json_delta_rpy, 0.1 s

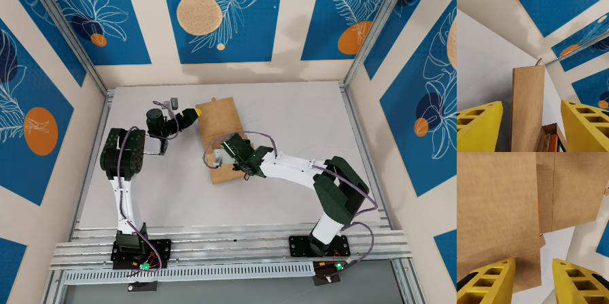R 330 -41 113, 69 11 -72, 71 10 70, 36. L 509 129 102, 61 -78 -12, -35 -40 84, 59. Camera -170 -9 956, 50 1 -86, -2 -100 -2

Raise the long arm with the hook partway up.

{"right": {"position": {"x": -0.1, "y": -0.1, "z": -1.0}, "rotation": {"roll": -0.1, "pitch": 0.1, "yaw": -0.2}, "grip": 0.38}, "left": {"position": {"x": 1.3, "y": -2.5, "z": -0.1}, "rotation": {"roll": 0.1, "pitch": 0.2, "yaw": 0.1}, "grip": 0.54}}
